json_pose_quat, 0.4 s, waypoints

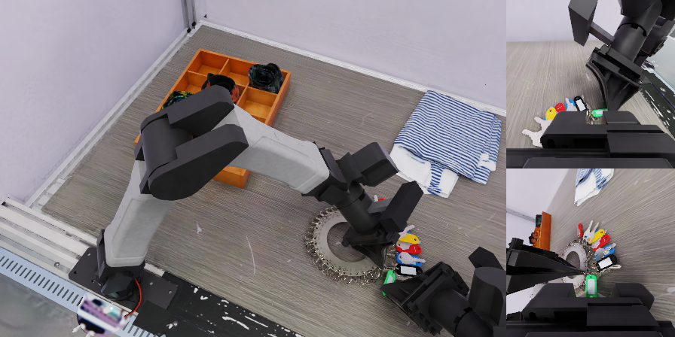R 171 -149 28, 56 54 -63, -8 -72 -69, 18. L 224 -117 27, -25 -79 -56, -97 24 9, 2. Camera -126 -3 719, 53 22 -82, 40 -92 1
{"right": {"position": [0.171, -0.149, 0.028], "rotation": [0.344, -0.891, 0.145, -0.259], "gripper": 0.018}, "left": {"position": [0.224, -0.117, 0.027], "rotation": [0.394, 0.559, -0.682, 0.260], "gripper": 0.002}}

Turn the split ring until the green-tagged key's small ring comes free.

{"right": {"position": [0.180, -0.149, 0.034], "rotation": [0.338, -0.888, 0.150, -0.275], "gripper": 0.000}, "left": {"position": [0.232, -0.109, 0.035], "rotation": [0.338, 0.577, -0.702, 0.246], "gripper": 0.000}}
